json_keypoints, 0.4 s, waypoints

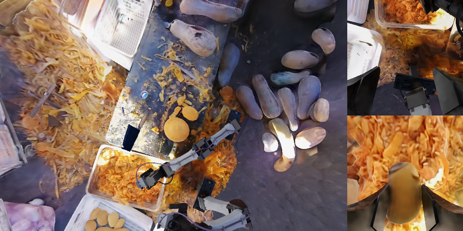R 387 308 0, 45 66 -61, 81 -58 -3, 50. L 177 340 272, 55 10 -83, 19 -98 1, 87. Camera 328 -4 1307, 5 -12 -99, -92 -39 0
{"right": {"points": [333.3, 229.0, 72.7, 358.1, 328.0, 0.6, 415.3, 287.3, -1.5]}, "left": {"points": [110.2, 328.4, 370.8, 186.7, 287.8, 272.0, 166.6, 392.9, 271.2]}}

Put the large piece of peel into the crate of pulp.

{"right": {"points": [337.2, 230.7, 33.3, 378.8, 317.8, -39.4, 402.9, 301.0, -39.9]}, "left": {"points": [110.1, 328.5, 371.0, 186.6, 288.0, 272.1, 166.4, 393.1, 271.5]}}
